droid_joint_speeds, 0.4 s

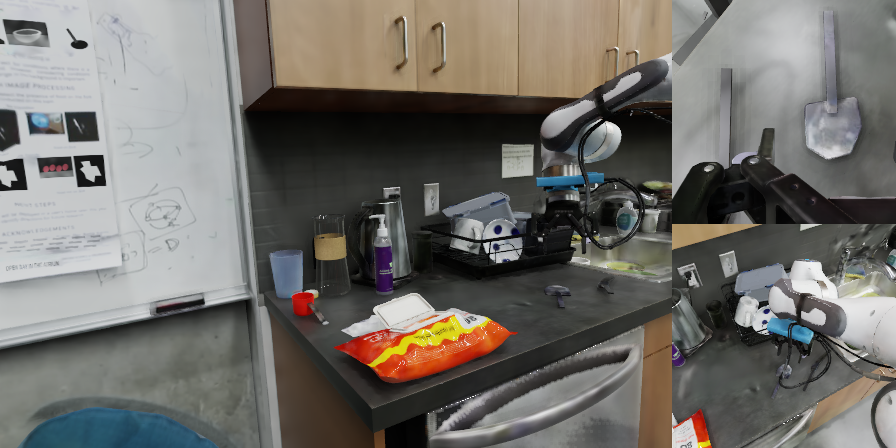R joints 100 -38 -115 -105 -21 101 45, 496 -188 100, -28 30 -91, 78 63 -3, 78. Camera -105 669 333, 91 -38 -14, -39 -92 -6

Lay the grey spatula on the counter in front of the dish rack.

[-0.21, 0.13, 0.16, 0.03, 0.09, -0.16, -0.09, 0.13]
